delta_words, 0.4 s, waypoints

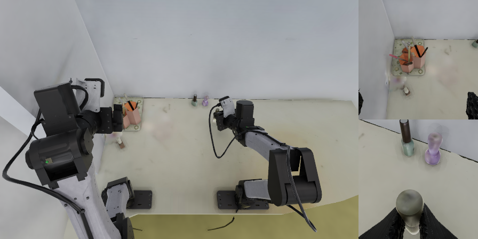R 190 756 492, -39 59 71, 89 4 46, 15. L -200 461 310, 0 63 78, 100 1 -1, 94. Camera 856, 2 85 52, 100 -3 0

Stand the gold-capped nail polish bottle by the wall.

R left 139 up 11 away 98 tipaway 8 cw 12 tipleft 1 close 15 L right 0 tipaway 0 open 1
